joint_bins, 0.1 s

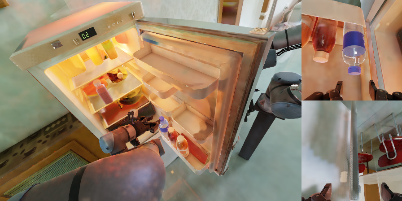R joints 107 -118 140 -94 -32 -110, 97 -43 240, -41 76 -50, -88 -47 0, 88. L joints 61 -74 130 -189 -137 39, 435 134 197, 5 -87 -49, 100 5 0, 50. Camera 12 381 808, 62 -39 -68, -69 -67 -25

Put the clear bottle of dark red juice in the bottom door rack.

128 128 128 128 128 128 254 128 128 128 128 128 128 147
